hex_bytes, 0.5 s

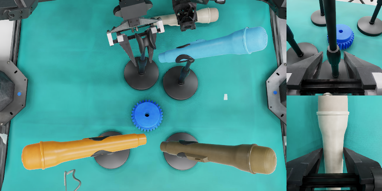R 143 775 422, 27 96 3, 8 1 -100, 38. L -6 671 236, 24 40 -88, -97 0 -26, 37. Camera 798, -1 98 20, 100 1 0

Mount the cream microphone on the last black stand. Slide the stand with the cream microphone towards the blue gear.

8297FE75280A7FC804FFF80E8017FA804810809FFF
